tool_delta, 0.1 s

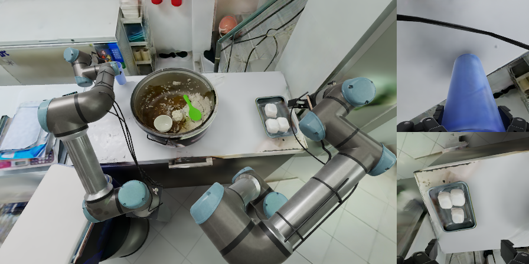R 441 659 477, 5 88 47, -100 0 9, 87. L -518 944 961, 38 79 48, -79 0 61, 76. Camera 1090, 2 88 47, 100 -2 0

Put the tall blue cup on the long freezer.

L498496502501500501459
